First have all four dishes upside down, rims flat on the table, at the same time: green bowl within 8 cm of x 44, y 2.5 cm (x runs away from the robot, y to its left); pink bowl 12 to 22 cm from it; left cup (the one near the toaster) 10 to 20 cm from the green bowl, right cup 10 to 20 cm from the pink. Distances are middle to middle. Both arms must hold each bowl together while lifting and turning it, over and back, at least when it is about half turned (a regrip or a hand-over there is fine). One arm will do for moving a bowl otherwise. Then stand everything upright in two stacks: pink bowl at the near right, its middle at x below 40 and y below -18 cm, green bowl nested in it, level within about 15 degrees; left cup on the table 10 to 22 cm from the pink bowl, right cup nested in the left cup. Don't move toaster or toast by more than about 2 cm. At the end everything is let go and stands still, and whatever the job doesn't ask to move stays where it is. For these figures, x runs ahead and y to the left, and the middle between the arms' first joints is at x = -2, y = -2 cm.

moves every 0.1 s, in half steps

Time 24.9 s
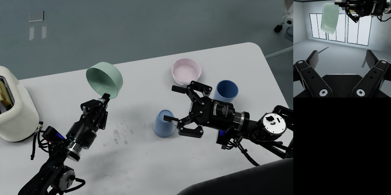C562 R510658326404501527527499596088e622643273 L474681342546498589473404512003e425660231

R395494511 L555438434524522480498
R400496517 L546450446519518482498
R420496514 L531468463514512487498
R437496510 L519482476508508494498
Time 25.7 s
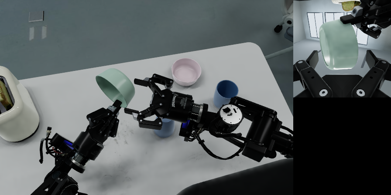C562 R487657331403500526526500597088e604650284 L483670332556480580463407502003e426663225

hold
hold
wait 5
R500500500500498500460
R500500500500498500460
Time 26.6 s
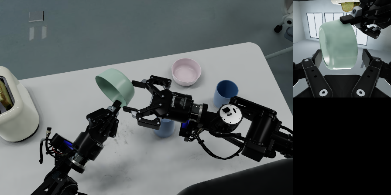C562 R487658331403500525525500597067e604650284 L483670332556480581463407502003e426663225

R500500500500500500460
R500498500500500500460
R501498498500500500460
R501498498500500500460
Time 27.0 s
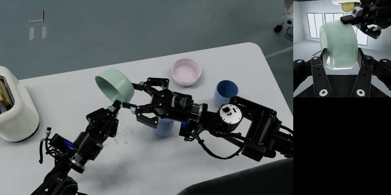C562 R487658331403500526526500597057e604650284 L483670332556480581463407502003e426663225

hold
hold
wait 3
L499500498500500500540
L495500495500500500540
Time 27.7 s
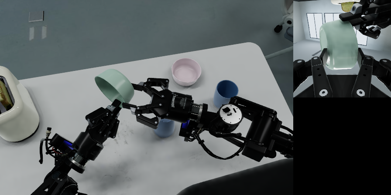C562 R487658330403500525525499597057e604650284 L483671332556480581463407502022e426663224

R508498515 L482506474500500500540
R519496528502500499490 L469510454500500500540
R525508532519498484490 L446512438498500499540e483492433
R523522523534496472490 L428506429500500500528e480486422
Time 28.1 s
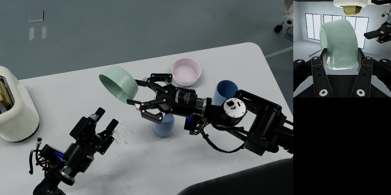C562 R490659334403505524523489597057e605647285 L475671322556479580463407502079e423661216

R519546507545494463490 L428502443498498499512
R517566492551492458490 L438496461
R513578481551490458490 L465492478
R511582476548488459490 L484496491e512510478
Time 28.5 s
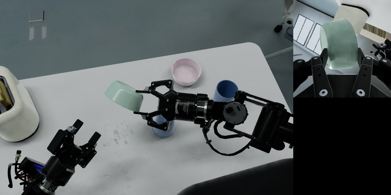C562 R493674332406526523507450586057e607643287 L465671315556480580463407503086e419658208

R508588471548488461490 L497496497e522520481
R508592469548488461490 L496498499
R507594467546486461490
R503592466545484463490
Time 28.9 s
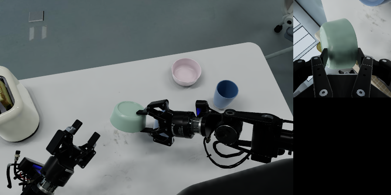C562 R496694326414544527480425563056e606643288 L465671315556480581463407503086e422660206

R501588467547484463490e479520501 Le515512492
R500588469548484461490e473524499 Le517516490
R499584473542486466490
R500580477539486471490
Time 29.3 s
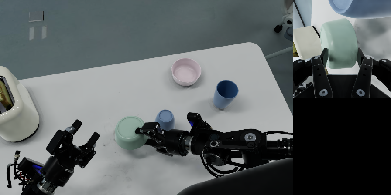C562 R497711321425556535453417531056e601647288 L465671315556480581463407503086e424662205

R499564487523492483490
R498552493505498495490
R499536502 Le512508495
R500528500 Le512510495
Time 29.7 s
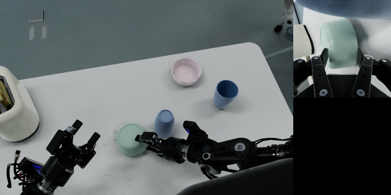C562 R497721320427557537449418525056e597650287 L465671315556480580463407503086e425662205

R498512499
R499506498
R501504498
R501504498
R501504498
R501504498
R502504499
R502504499
R502504499
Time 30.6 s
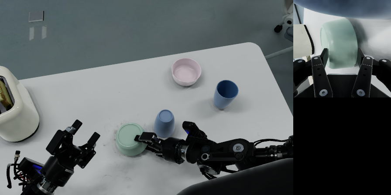C562 R496721320426556537449417525056e596651287 L465671315556480581463407503086e425663205

R507502498500500500514
R509502496500500500511
R519496493500500500509
R523484492
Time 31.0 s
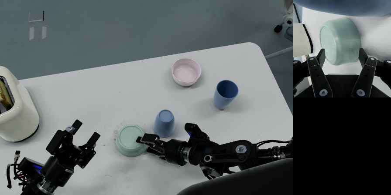C562 R499722318426557536449418525066e599650287 L465671315556480581463407503086e425663205

R532468490
R537454487
R559430504494514498500
R577412521490526499500
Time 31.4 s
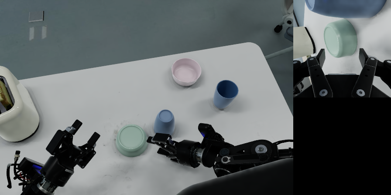C562 R509712316429559539450420532066e609644285 L465671315556480581463407503086e425663205

R586420550490536499500
R593444569487542494500
R584468587490548491500
R573484598494550490500e503500497
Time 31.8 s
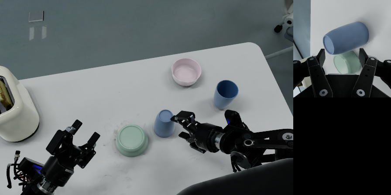C562 R528704330448567553460426554066e616637283 L465671315556480581463407503086e425663205

R557500604494550490500e479520509
R546512608496554493500
R531518608500554494500
R523522608502552494500
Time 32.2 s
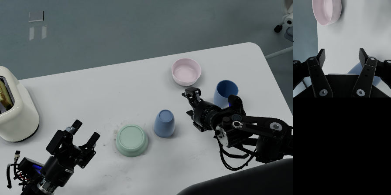C562 R537705352474570567475428565066e608647283 L465671315556480581463407503086e425663205

R526534594498556499500e386628455
R524540581498554501500e375588470
R508528548499534502500
R500514531501520502500
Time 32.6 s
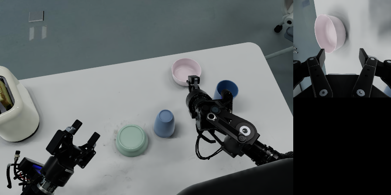C562 R541712366496570571495429570066e589663278 L465671315556480581463407503086e425663205

R501502519502510501500
R497494510
R498492506
R501494504
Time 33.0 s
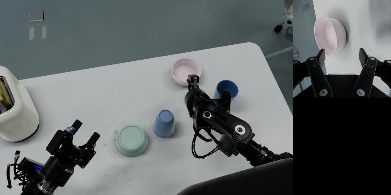C562 R541713367498570572496428570066e586664278 L465671315556480581463407503086e425663205

R501494504
R500492506
R500492506
R501494504
R501494504
R501494504
R501492504
R501492504
R501496504
R501496504
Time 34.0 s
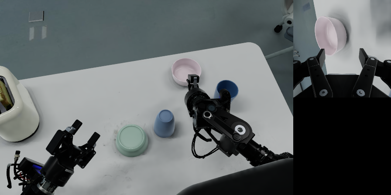C562 R541712368498570572497428570066e586664278 L465671315556480581463407503086e425663205

R501496504
R499496504
R499496504
R499494504
R499494504
R499494504
R499494504
R499494504
R499496502
R501496502
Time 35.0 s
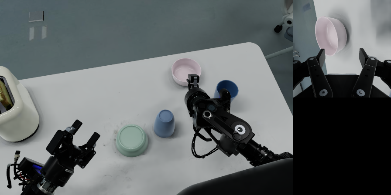C562 R541712368498570572497428569066e586664278 L465671315556480581463407503086e425663205

hold
hold
hold
R502508509500500500472
R502516517500500500472
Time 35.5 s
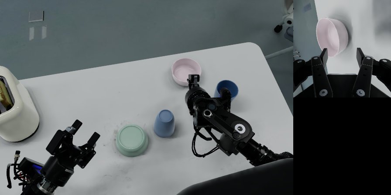C562 R542713369498569572497428569050e585664278 L465671315556480581463407503086e425663205

R498532531499500502482
R494544544
R496546538
R496540530
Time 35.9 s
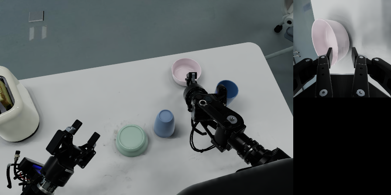C562 R542721377498569573497427569039e578662281 L465671315556480581463407503086e425663205

R496530522e471480521
R498522514e478480519
R498510508
R498504501
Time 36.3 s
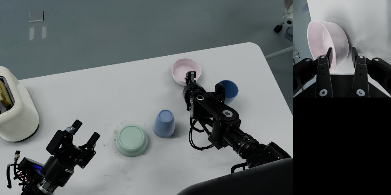C562 R542724380498569572498428569039e574659283 L465671315556480581463407503086e425663205

R494502498
R496500499
R496502499
hold
R496502499
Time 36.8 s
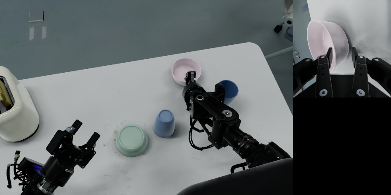C562 R542724380498569572497428569039e574659283 L465671315556480581463407503086e425663205

R496500499
R496500499
R496500499
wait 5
R499502498500500500461
R499502498500500500461
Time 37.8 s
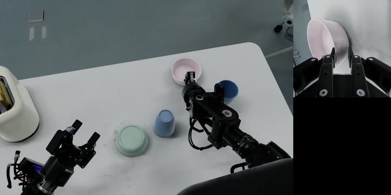C562 R541724380498569572497428569016e574659283 L465671315556480581463407503086e425663205

R500502500500500500475
R502500501500500500494
hold
hold
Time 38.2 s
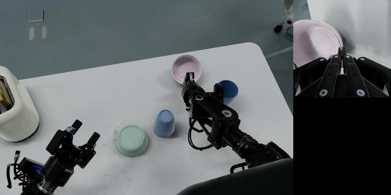C562 R541724380497569572497428569003e574659283 L465671315556480581463407503086e425663205

hold
L502500501
L504498501499500498500
R502492499 L514494504492504492500
R501482496 L521492506487506488500
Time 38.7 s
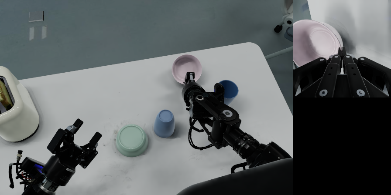C562 R541723380497569572498428569003e576660283 L466670315556481581459409507086e425663205

R498460491507494506498 L533488509480512482500
R495442486513488512498 L540482513475514477500
R489434470525476523498 L550478514468516473500
R476430458533466532498e600526438 L558476514465520470500
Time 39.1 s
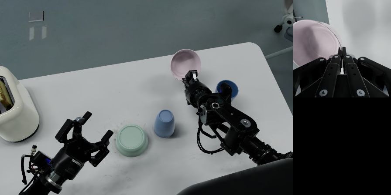C562 R537710376478557579499419558003e589664276 L475667318560487578443424531086e422661209

R474434443532464534498e591520433 L560474514463520469500
R469430438532464534498 L557474518462520471500
R464428432532464536498 L558474516462520471500
R464428432530466533498 L554474517462518471500
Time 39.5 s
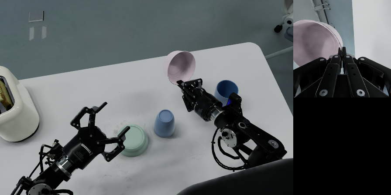C562 R529694363445527579508408538003e603667264 L486663321568494573434452558086e420659217

R463430430528468533498 L554474515460518471500
R459426429528466533498 L554474517460520471500
R461430429527466532498 L551478518458520470500
R462432432527468530498 L546484523458516472500
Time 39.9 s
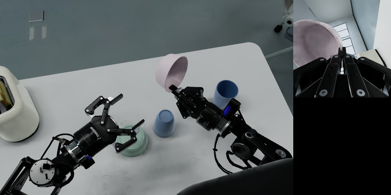C562 R520678348424495565524405522003e607667259 L496659324577499564436488576086e422658226

R470448444520474524498 L557488536472512482500
R475460456514480518498 L567492549486506490500e532502573
R482474474509488511498 L562496546495502495500e530498564
R489484487504494507498 L550498536
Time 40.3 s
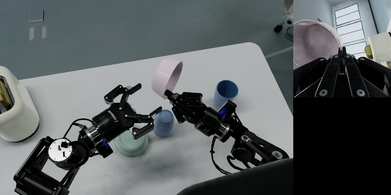C562 R515671340418481554532407516003e606667260 L508658332579500561439501579086e427659238

R497494497 L532498527
R498496499 L524498519
L511502511
L503502505
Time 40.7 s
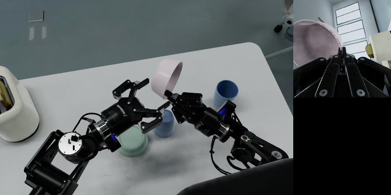C562 R515670340418480553533407516003e606667260 L512658335579499561439501579086e430659242

L499504504
hold
hold
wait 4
L500500500499500502460
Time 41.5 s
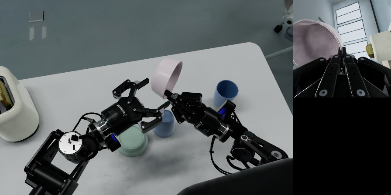C562 R515670340418480553533407516003e606667260 L512658336579500561439500579080e430659242

L500500500499500502460
L500498500500502500460
L503498495500502500460
L503500495500502500460
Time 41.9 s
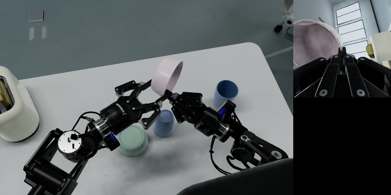C562 R515670340418480553533407516003e606667260 L511658336579500562438500579055e430659243

L503498495500502500460
L503500495
L503500495
L503500495
L503500495
L503500495
L503498495
L503498495
L505500495
L505500497
R502502499500500500540 L505500497
R505502495500500500540 L505500497
R527508483501500498540 L488496507
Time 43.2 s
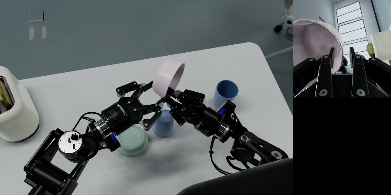C562 R515669339417479552534407516037e607666259 L512658335580501560440500580055e429658242

R547516471501500498540 L471492517
R568526471507498483540 L460504512514500518490
R577530469512496470530 L459516499526500536490
R573530491521496452514e562454486 L468540473529504547490
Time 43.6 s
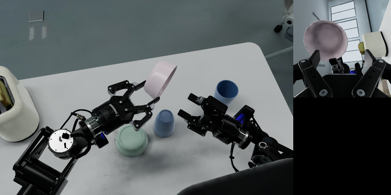C562 R528674333414489549518402510084e617661255 L506661335580508559443481580055e425655241

R562532507527492439500e553448502 L478554451533508553490e453466473
R562528523529492437500 L485566434532510552490e456472463
R563530527530494436500 L487574426530512550490
R564530532530494436500 L492576421529514547490
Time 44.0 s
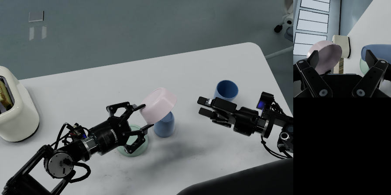C562 R540681337413519544473404489086e626650257 L503675322579525556465443574055e418650235

R565530536529494437500 L495580420527514545490
R566530539527494437500 L497580418528514543490
R566532539527496437500 L498580417528514543490
R568530541527496437500 L497582418525516544490
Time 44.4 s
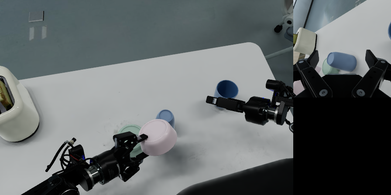C562 R553688344427548548435431470086e630641262 L503692305574539555496421561055e414649227

R568530541527494437500 L499582421525516544490
R566528541527494439500 L498580429530516543490
R566530539525494438500 L502580432530518543490
R559528535523494444500 L501578451524514535490
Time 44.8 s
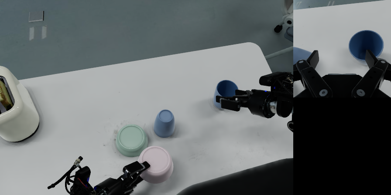C562 R567695353451566556414473457086e631636265 L502709292566550556531414541055e414651222

R553524533522496450500 L504572468518512526490
R539518523514498462500 L500560485508506515490
R523512515509498475500 L501544496
R511506507505498489500 L499526502
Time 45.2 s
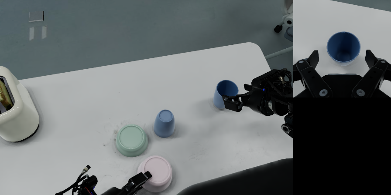C562 R574698357467571563411499453086e630636268 L502720289563553556540415535055e417654222

R504504501 L500518500
L500508500
R504502501 L500506500
L498504499
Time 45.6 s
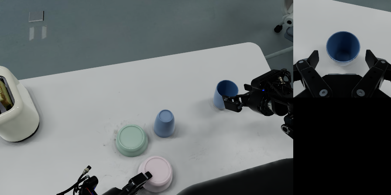C562 R574698357467570563412500453086e630636268 L503721289564553556540415534055e418655222

L498504499
L499504498
L496504499
L496504499
L499504498
L499504498
L496504499
L496504499
L498504499
L498504499
L496504499
L496504499
L498504499
L499504498
L496504499
L496504499
L498504499
L498504499
L496504499
L496504499
L498504499
L498504499
R498508506 L495504497500500500514
R495516509 L491502494500500500512
R488534520 L485498488500498500510
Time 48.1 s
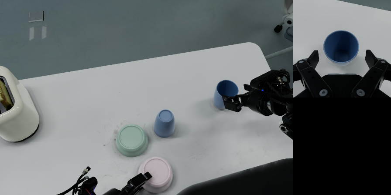C562 R575701359467571563412500453086e628637269 L502721288564553556540415535065e417654222

R484546529 L479490484
R482542528 L475478479
R480532528 L471468476
R484522522 L476466481
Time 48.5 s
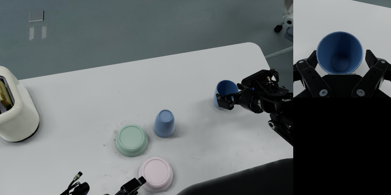C562 R572709364467571563412500453086e623642273 L498717283564553556540415535066e413650218

R488516515 L481468487
R492508508 L489480495
R495502503 L494494500
R496500501 L497500503
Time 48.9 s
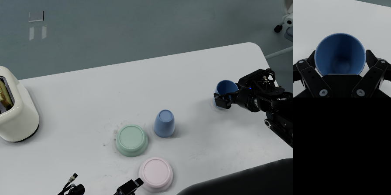C562 R571711366467571563411500453086e621644275 L496714282564553556540415535066e411647217

hold
hold
L498500501
L498500501
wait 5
R500500500501500498460 L498500501500500500521
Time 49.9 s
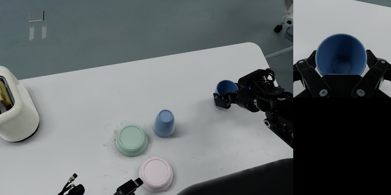C562 R571711366467571563412500453081e621644275 L496714282563553557539415535070e411647216

R500500500501500498460 L498500501500500500521
R498500499500500500460 L500500500500500500513
R501500498500500500460
R501500498500500500460
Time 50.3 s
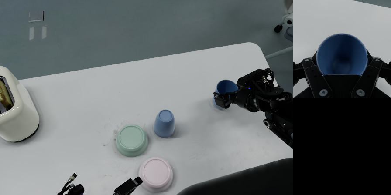C562 R570711366467570563412501453076e621644275 L496714282563553557539415535087e411647216

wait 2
R502500499
R502498499
R503476497499502502490
R502456492499502504490
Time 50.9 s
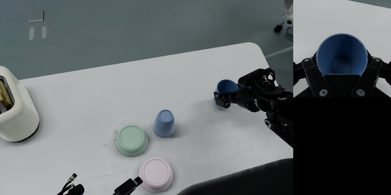C562 R570708365467570563411499454076e622643274 L496714282563553557539415535087e411647216

R487444486493504525490 L499496502
R475446479487508546490 L498494506
R464448472485510556490 L498482516505498495500
R454450465484510560490 L497470528510496492500
